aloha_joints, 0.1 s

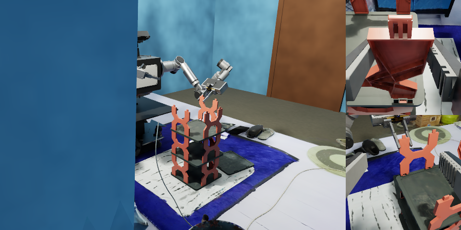R joints 162 -96 -73 -113 66 127 -4, 343 -97 634, 35 87 -34, 93 -38 0, 56. L joints -136 -86 92 -96 -74 113 41, 456 177 472, -2 -85 -53, -100 1 1, 36. Camera 1500 -998 938, -70 62 -34, 66 75 0
[-2.368, -1.497, 1.608, -1.681, -1.297, 1.968, 0.724, 0.39, 2.821, -1.675, -1.276, -1.965, 1.151, 2.222, -0.078, 0.61]

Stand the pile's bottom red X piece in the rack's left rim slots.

[-2.365, -1.495, 1.606, -1.678, -1.298, 1.968, 0.733, 0.01, 2.817, -1.676, -1.280, -1.963, 1.151, 2.222, -0.081, 0.61]
